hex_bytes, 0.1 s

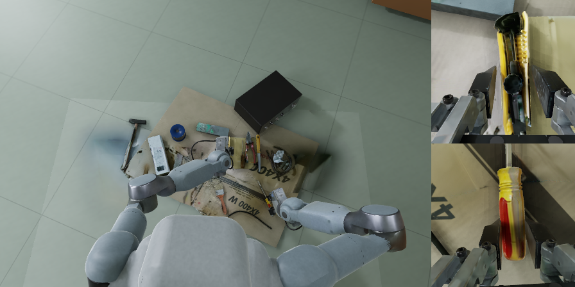R 293 1446 201, -7 99 16, 91 0 41, 23. L 74 1427 508, 15 85 51, 99 -14 -6, 35. Camera 1461, 1 94 35, 100 -1 0

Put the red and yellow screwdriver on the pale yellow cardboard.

7F67F0800800800800FFF80C8047F4800800800A8B
